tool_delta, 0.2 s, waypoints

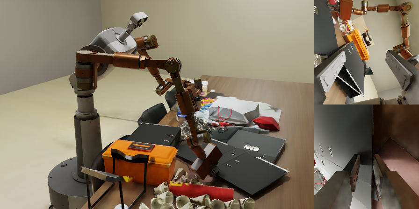R 285 866 1402, 50 79 36, -63 61 -47, 15. L 195 691 1900, -34 1 -94, -36 -93 12, 50. Base. Camera 902, 0 34 94, 100 0 0

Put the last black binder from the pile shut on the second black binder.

R501504498499500502485 L500500500500500500501 B500500500
